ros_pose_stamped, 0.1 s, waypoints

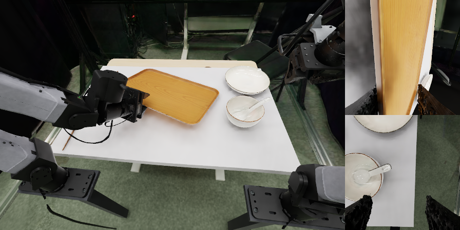R 263 -330 189, 32 0 -95, 0 -100 0, 59. L 277 107 72, 77 -32 -55, 52 -18 83, 42. Camera -98 -54 465, 62 11 -78, 11 -99 -6
right_pose: {position: {x: 0.2625, y: -0.3301, z: 0.1893}, orientation: {x: -0.987, y: 0.000, z: -0.162, w: 0.002}}
right_gripper: {position: 0.0594}
left_pose: {position: {x: 0.2766, y: 0.1069, z: 0.0723}, orientation: {x: 0.726, y: 0.500, z: 0.254, w: 0.399}}
left_gripper: {position: 0.0419}

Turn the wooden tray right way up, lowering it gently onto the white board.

right_pose: {position: {x: 0.2623, y: -0.3309, z: 0.1893}, orientation: {x: -0.986, y: 0.000, z: -0.165, w: -0.002}}
right_gripper: {position: 0.0597}
left_pose: {position: {x: 0.2335, y: 0.1322, z: 0.0523}, orientation: {x: 0.747, y: 0.506, z: 0.246, w: 0.353}}
left_gripper: {position: 0.0429}
